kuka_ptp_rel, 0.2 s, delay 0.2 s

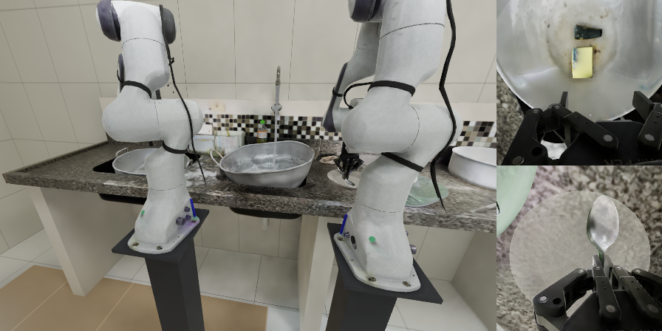R joints 15 11 -17 -152 12 162 -25, 421 -336 218, 0 0 -100, -19 98 0, 9. L joints 36 21 1 -116 -4 139 140, 496 658 304, 5 -1 -100, 98 -20 5, 88. Camera -538 -53 628, 91 17 -37, 18 -98 0

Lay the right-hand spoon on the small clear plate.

R: PTP_REL {A1 0.05, A2 0.25, A3 -0.02, A4 0.41, A5 0.14, A6 -0.17, A7 0.43}
R: GRIP(28.0)
